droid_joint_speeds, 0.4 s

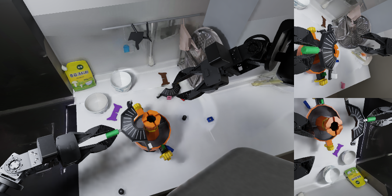R joints -118 -69 97 -126 -60 41 39, 452 -113 310, 31 60 -74, 94 -9 32, 44. L joints -147 104 -152 -133 49 7 -41, 371 136 254, 27 -89 -37, -95 -18 -26, 17. Camera 143 81 766, 54 -15 -83, -26 -97 0

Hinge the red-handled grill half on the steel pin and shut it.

[0.03, 0.05, 0.02, 0.07, -0.09, 0.11, -0.06, 0.54, 0.02, -0.01, -0.16, 0.11, -0.02, -0.15, 0.02, 1.00]
